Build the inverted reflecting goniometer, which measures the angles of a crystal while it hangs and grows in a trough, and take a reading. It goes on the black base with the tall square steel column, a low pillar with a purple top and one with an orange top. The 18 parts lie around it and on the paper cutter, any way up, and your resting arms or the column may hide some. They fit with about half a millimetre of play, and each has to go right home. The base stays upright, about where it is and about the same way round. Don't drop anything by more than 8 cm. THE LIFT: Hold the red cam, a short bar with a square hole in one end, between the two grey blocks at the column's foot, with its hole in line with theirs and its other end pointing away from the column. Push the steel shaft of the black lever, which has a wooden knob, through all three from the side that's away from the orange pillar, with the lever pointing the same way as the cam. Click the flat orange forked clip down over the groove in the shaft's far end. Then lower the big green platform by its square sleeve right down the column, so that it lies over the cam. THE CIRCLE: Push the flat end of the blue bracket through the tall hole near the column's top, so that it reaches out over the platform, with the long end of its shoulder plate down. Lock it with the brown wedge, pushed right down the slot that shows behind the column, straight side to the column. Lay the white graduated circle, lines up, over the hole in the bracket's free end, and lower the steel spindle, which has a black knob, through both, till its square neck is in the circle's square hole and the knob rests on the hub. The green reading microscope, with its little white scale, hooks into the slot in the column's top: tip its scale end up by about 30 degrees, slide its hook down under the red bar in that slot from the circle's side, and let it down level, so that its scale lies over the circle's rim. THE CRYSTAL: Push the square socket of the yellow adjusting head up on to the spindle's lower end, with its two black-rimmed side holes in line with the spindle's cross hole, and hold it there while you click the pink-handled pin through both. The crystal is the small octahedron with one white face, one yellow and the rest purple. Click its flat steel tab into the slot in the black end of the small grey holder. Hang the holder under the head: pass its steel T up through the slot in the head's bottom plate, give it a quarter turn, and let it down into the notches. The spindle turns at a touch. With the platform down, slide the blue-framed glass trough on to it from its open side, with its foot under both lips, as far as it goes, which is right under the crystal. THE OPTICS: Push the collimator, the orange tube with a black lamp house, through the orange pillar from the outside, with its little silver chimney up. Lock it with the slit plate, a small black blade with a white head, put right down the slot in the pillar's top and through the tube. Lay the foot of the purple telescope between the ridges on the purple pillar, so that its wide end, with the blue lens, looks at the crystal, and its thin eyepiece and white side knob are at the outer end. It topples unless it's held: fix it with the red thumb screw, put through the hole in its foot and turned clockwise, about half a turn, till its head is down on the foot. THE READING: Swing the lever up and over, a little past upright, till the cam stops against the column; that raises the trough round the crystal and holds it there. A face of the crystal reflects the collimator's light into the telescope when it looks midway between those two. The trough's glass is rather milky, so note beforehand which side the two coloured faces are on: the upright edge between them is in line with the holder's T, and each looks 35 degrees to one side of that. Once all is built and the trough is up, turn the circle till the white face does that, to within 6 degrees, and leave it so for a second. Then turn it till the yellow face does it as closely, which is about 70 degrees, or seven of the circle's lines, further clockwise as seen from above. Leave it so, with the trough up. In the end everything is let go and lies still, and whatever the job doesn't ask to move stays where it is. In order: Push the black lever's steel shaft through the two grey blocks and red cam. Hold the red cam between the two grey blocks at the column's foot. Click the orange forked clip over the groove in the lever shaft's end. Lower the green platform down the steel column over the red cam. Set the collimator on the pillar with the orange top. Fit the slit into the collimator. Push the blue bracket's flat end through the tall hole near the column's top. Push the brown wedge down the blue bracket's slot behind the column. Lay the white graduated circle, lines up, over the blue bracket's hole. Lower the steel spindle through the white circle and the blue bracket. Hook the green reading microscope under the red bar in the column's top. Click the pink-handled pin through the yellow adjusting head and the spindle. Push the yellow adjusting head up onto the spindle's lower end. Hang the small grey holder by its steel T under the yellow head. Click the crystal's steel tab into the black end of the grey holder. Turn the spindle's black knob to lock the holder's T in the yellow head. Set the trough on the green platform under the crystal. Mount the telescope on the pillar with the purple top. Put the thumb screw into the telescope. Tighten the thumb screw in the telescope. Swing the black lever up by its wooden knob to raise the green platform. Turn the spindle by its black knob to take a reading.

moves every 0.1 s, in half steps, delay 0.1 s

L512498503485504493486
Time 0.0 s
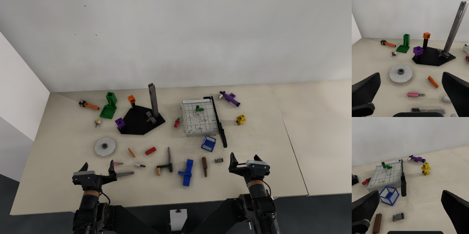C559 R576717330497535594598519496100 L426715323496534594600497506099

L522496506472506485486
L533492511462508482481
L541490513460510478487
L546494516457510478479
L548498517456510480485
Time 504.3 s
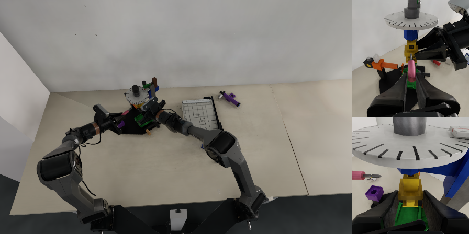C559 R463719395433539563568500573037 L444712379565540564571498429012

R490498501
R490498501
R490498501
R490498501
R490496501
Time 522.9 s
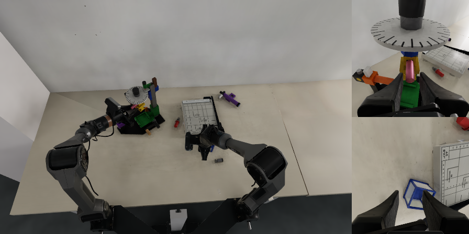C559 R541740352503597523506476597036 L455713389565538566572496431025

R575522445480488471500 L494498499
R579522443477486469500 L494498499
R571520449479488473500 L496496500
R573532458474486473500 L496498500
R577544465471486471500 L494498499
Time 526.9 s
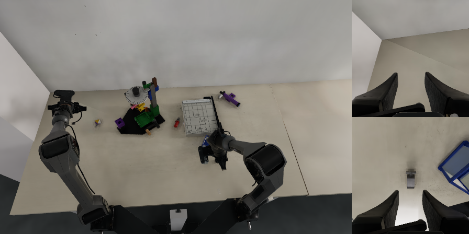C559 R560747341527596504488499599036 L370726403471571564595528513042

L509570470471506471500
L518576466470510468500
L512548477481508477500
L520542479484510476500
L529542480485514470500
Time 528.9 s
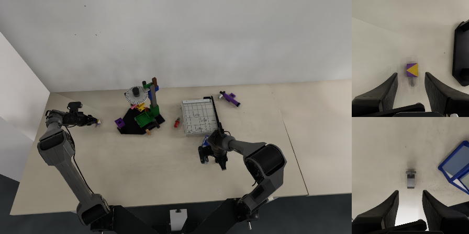C559 R560747341527596504488499599036 L393750395540582541591465479042

L493494496
L491494495
L491494495
L491494495
L491494495
L490494497
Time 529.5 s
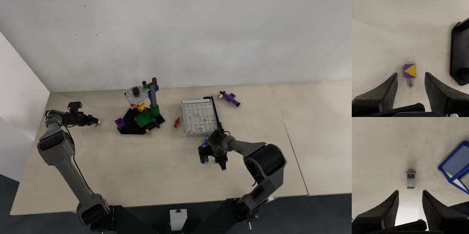C559 R560747341527596504488499599036 L393750394542581540591464479042

L492496498
L494496499
L497498498
hold
hold
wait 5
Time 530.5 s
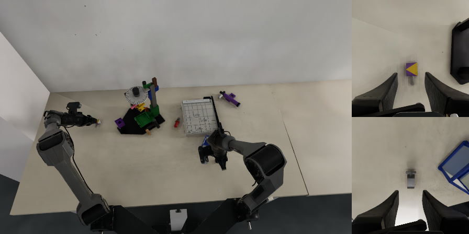C559 R560747341527596504488499599036 L392749394542581541591464479042

hold
R504514500 L508510507502496501500
R508528502 L513518513502494501500
R507534504 L514524516502492501500
R503524507 L513520513502494501500
R499520509 L513522513
R500518507 L513524510
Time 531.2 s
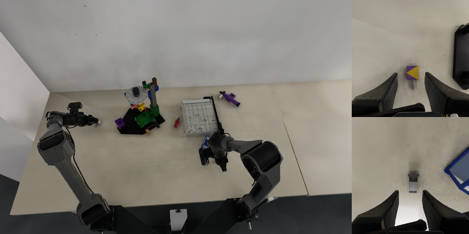C559 R562752341528596503488501599036 L393751396540581543592465481042

R503520507 L513526510
R503518507 L512524512
R503518507 L512522512
R500518507 L511522513
R500514507 L509516512
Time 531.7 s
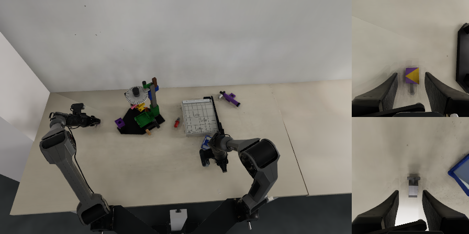C559 R563756341528596503488501599036 L395755397540581543591464482042

R499508506 L505510510
R499504506 L504506509
R497504505 L502504508
R497502505 L502504508
R497502505 L501504505
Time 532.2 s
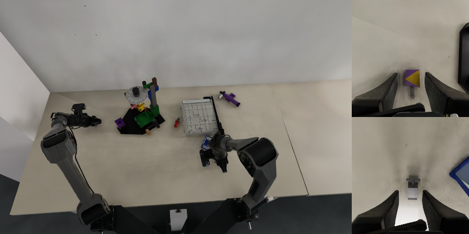C559 R563757341528596503488500599036 L396756398540581543592464482042

R497502505 L502502504
R497502505
R497502505
R497502505
R498500503
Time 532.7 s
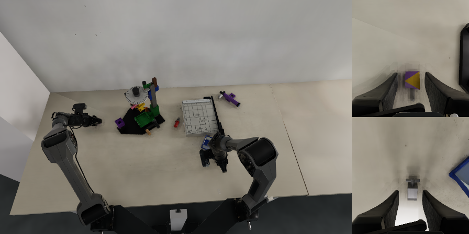C559 R563757341527596503488500599036 L396757398540581543592465482042

hold
R500500500502502501465 L500500500500500500460
R500500500502502501465 L500500500500500500460
R499500502500500500479 L500500500500500500473
R499500502500500500487 L500500500500500500479
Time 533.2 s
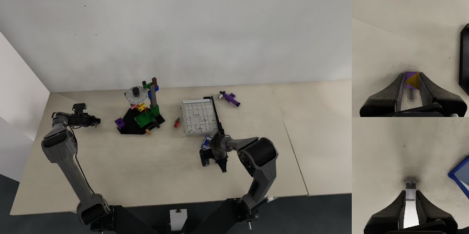C559 R563757342527596504489499599014 L396757398540581543592465482022

R499500502500500500487 L500500500500500500479
R499498502500500500487 L500500500500500500479
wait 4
R499476502 L501478498
R500454500 L501458498
R475450506506492509490 L515434490501494491490
R448456513513486517490 L532418482499490483490
R447470514513486517490 L531434479499492483490
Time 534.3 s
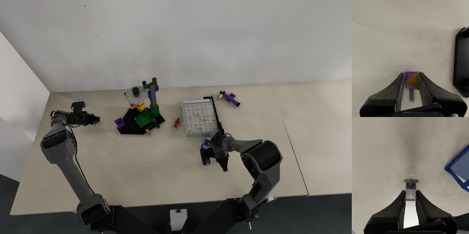C559 R562752342525597506486498599014 L397749398540580545591463484022

R430482516517482522490 L542444474497488475490
R413490515518478528490 L552448468497484470490
R419492514519480526490 L546456470498486473490
R417492506517480527490 L546454470499484471490
R414494499517480529490 L550450467498484468490
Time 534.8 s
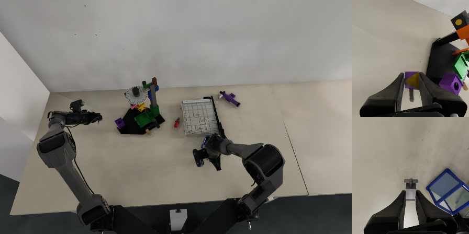C559 R548751344511598517474486596014 L405740394548573549586449493022

R424492498514482527490 L544456470498486473490
R420490493514482527490 L544454470497484470490
R413486489515480530490 L546452467498482468490
R421486487514482527490 L542458469499484471490
R418482485512482531490 L543460468497486470490
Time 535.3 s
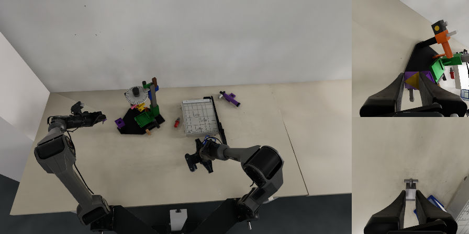C559 R533751342492596526464473589014 L414731389554564554574433505022

R413480485513480533490 L543460463495484469490
R419480486512482531490 L540464466496486472490
R415476490514482532490 L546478460492486471490
R411476493513482533490 L551492454487488471490
R417478494510484530490 L549498455488490474490
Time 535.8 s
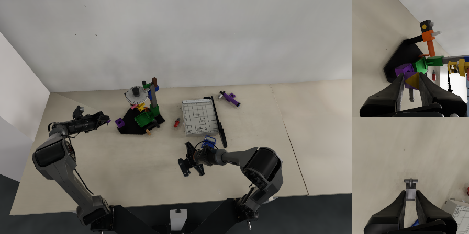C559 R520750340473592530460461583014 L421727383558557558562423514022

R416482496509484531490 L553512451482492475490
R413484501509484531490 L556522447480496476490
R413482505508486533490 L554528446479496478490
R410478506504484535490 L553532443476498481490
R405476503504482535490 L554534439475500483490
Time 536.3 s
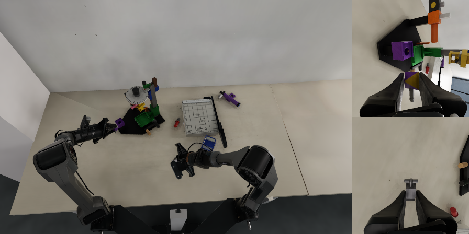C559 R503749340453582531460448576014 L431733372563556553547417530022

R405476503504482535490 L552538438474500484490
R408476501503484537490 L549538434473500486490
R410474494502482536490 L549538431472500485490
R412474491503482534490 L549536431472500485490
R415472486500482535490 L549534427471500487490
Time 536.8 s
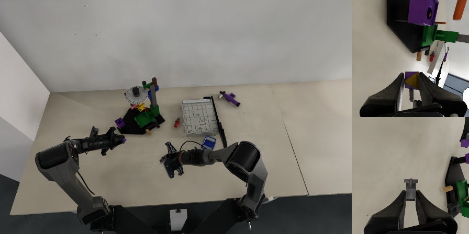C559 R488748340434571525463440571014 L441740360569559543540420546022

R416472480499482537490 L548534424471500487490
R420472477497480536490 L546532425471498487490
R423470469494478536490 L547530423471498487490
R425468466493478538490 L546528420470500489490
R435470468494480534490 L540522431473500491490
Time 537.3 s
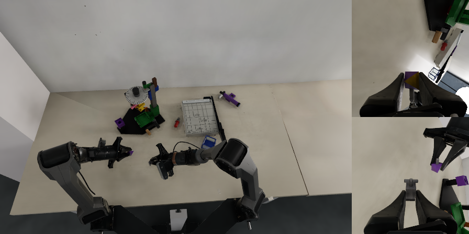C559 R474747336419556514468436569014 L450746346573561532534428560022

R444470466493482531490 L534520432473500491490
R450470467492482528490 L532516435476500490490
R456472469492484525490 L530514439477500491490
R461472472493486524490 L527512444481500493490
R470474480496490518490 L519508460485500493490
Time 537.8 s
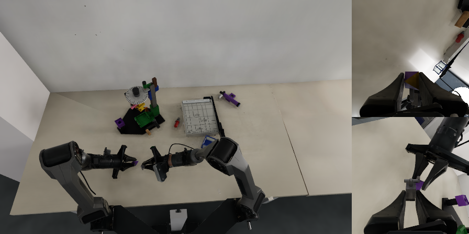C559 R466745332411545503470435570014 L455749336575562524531435569022

R473474479494490517490 L514504473490500494490
R474474477494488517490 L508500484493500496490
R475476476493488519490 L508500486495500497490
R477476477494490517490 L508500486495500497490
R477476479494490517490 L508500486
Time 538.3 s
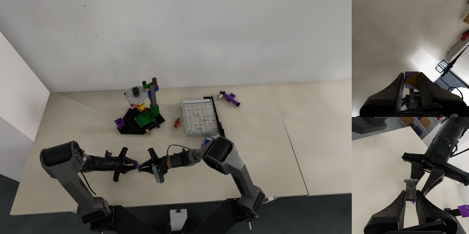C559 R463745328408538496471436571014 L456750334576562522531437571022

R477474479494490517490 L507498485
R477474479494490517490 L506498487
R483476485496492514490 L506498487
R486478489498496511490 L506498487
R488480493499498509490 L507498485
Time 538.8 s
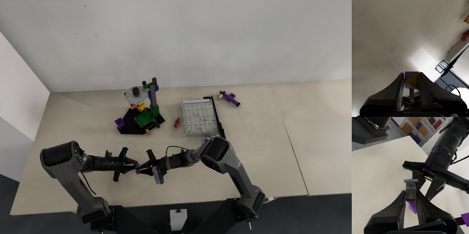C559 R461744325406532491471436572014 L456750334576562522531437572022

R490480494500498507490 L507498485
R490480494500498507490 L506498490
R490480497500498507490 L505498491
R490482497500498507490 L504498493
R490482497500498507490 L504498493
R490480497500498507490 L505498491
R490480497500498507490 L505498491
R490482497500498507490 L505498491
R490482497500498507490 L505498491
R490480497500498507490 L505498491
R490480497500498507490 L504498493
R490480497500498507490 L504498493
R488476497499498509490 L505498491
R484472495498498511490 L505498491
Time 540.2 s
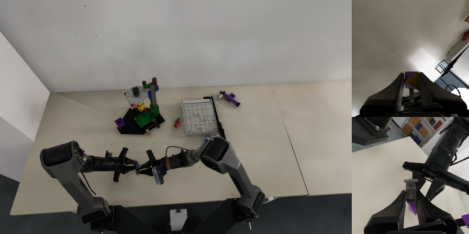C559 R461744325406532490471436572014 L456750333576562522530438572022

R484470495498498511490 L505498491
R485472493501498510490 L504498493
R489478495500498507490 L504498493
R490480497500498507490 L505498491
R494484499501500505490 L505498491
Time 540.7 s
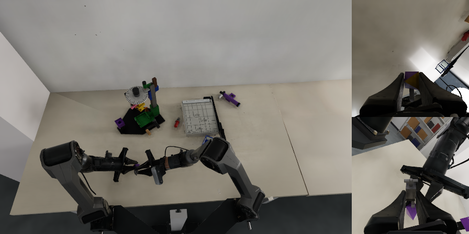C559 R459742324405529490472436572014 L456750333576562522530438572022

R498490499501500503490 L505498491
R500494500 L505498491
R502498501500500500490 L505498491
L504498493
L504498493
R500496500 L505498491
R500496500 L505498491
R500496500 L505498491
L504498493
L505498491
L505498491
L505498491
L504498493
L504498493
L504498493
L504498493
L504498493
L503498495
L503498495
L503498495
L503498495
L503498495
L502498497
L502498497
L504498498
L503498499
L504492493497502498490
L507488488495502497490
L507488488
L507490492
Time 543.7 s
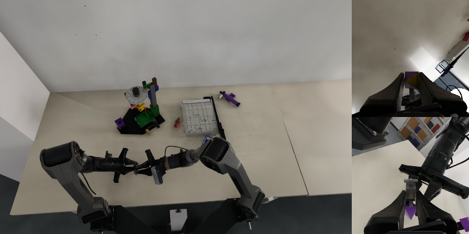C559 R459742324405529490472436572014 L457750332576562520529440574022

L506492494
L505494496
L505494496
L505494496
L505494496
L504494498
L504494498
L503498499
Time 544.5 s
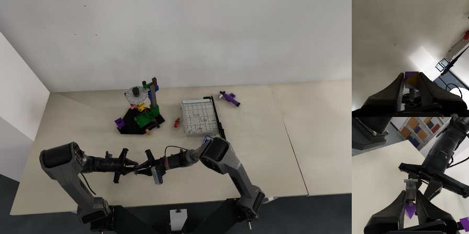C559 R459742324405529490472436572014 L457749331577561520529440574022

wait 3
L503494495
L503492490
L504488486500498500490
L504486486
L502484485
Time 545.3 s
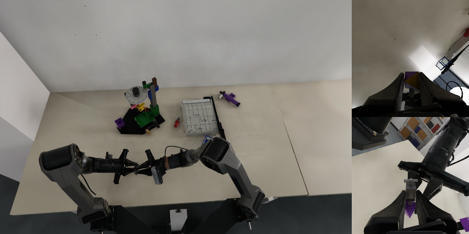C559 R459741324405529489472436572014 L458748330576562520530439573022

L504480482
L505478480
L505476480
L505482484
L505488489
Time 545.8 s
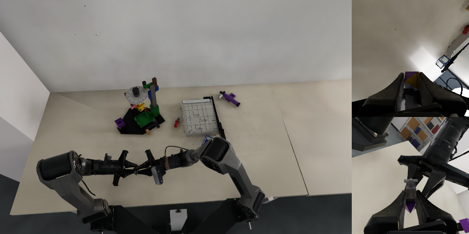C559 R459741324405528489472436571014 L458744327575563521530439573022

R501506503 L504492493
R501506503 L506494494
R501506503 L506494494
R501506503 L506494494
R501506503 L506494494
R501506503 L506494494
R501506503 L506494494
R501506503 L506494494
R501506503 L506494494
R501506503 L505494496
R502506504 L507494497
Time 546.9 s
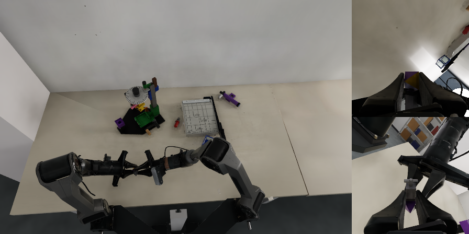C559 R459741323405528488472436571014 L458744326575563521530440574022

R502506504 L507494497
R502506504 L505494499
R502506504 L504496498498500499490
R502506504 L501500498
R502506504 L501500498498500499514
R502506504 L501500498500502500514
R501504503 L501500498500502500511
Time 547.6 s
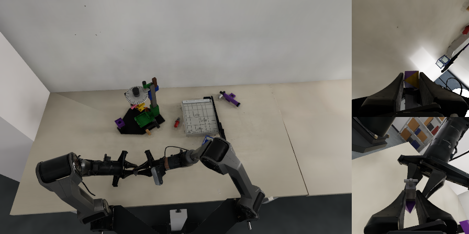C559 R460743324406531490471436571014 L459743325577561520529440574034

R498490496 L493506503
R494480491499496509490 L490508508501498505500
R495480490499496509490 L490508508501498505500
R495480490499496509490 L490510508501498505500
R494480491501496510490 L488510509500496507500
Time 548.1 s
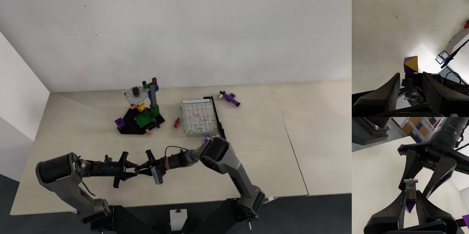C559 R460744325406533491471437572014 L460743324578560518529440574035

R495480490501496510490 L488510509500496507500
R495478490501496510490 L488510509500496507500
R493478489499496509490 L488510509502498508500
R493478489499496509490 L488510509502498508500
R493478489501496510490 L488510509502496508500
R495478490499496509490 L488512509500496507500
R493478489501494510490 L488512509500498507500
R494478487501494510490 L487512511500496507500
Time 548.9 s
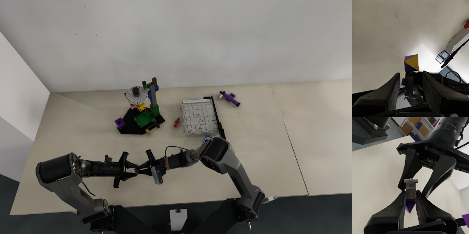C559 R460744325406533491471437572014 L460743324578560518529440574035

R494478487501494510490 L487510511500496507500
R494478487501494510490 L488510509502498508500
R494478487501494510490 L488512509502498508500
R494478487501494510490 L474500508502498508500
R495480490500496507490 L461488502500496507500
R496484491500496507490 L452480501500496507500
R497490493 L448476501502498508500
R499492495 L460486508502498508500
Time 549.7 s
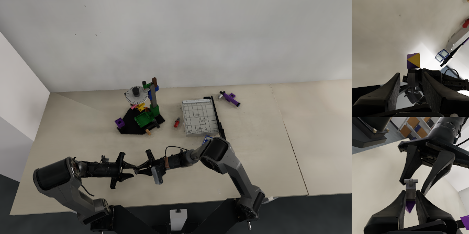C559 R460742325405530490473436572014 L456739322578560518528440575035

R499494495 L472498511502498508500
R499494495 L480504514502498508500
R499496495 L482506517505496508500
R499496497 L482506517505496508500
R499496497 L482508517504496509500
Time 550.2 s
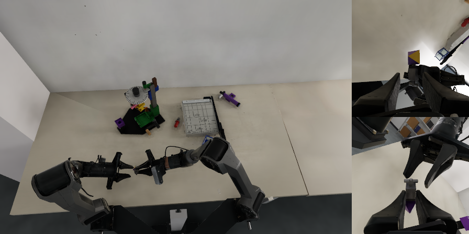C559 R459742325405529490473436572014 L454737321578560517529441575035

R499494497 L482508517504496509500
R499494495 L482508517504496509500
R499494495 L482508517504496509500
R499494495 L482508517505496508500
R499496497 L482508517505496508500
R499496497 L482508517504496509500
R499496497 L484508518504496509500
R498496496 L469496528514500511500
R499496497 L454486537522502514500
R499496497 L453486554535506516500
R499496497 L462492563542510519500
R499496497 L466496571547512519500
L468496576549512520500
